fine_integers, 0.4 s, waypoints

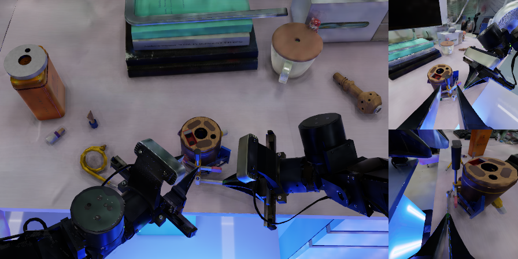R 246 -58 40, 9 86 -50, 99 -11 -2, 4. L 243 22 121, 71 -65 -27, -67 -74 1, 24. Camera 6 3 682, 48 1 -88, 0 -100 -1
24592,-5789,4043,-16929,-14970,-9573,429,24296,2157,12137,20561,-7861,15588,2428

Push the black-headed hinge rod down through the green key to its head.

24546,-5688,4048,-16847,-14954,-9579,0,26355,625,11696,20546,-7783,15712,2368
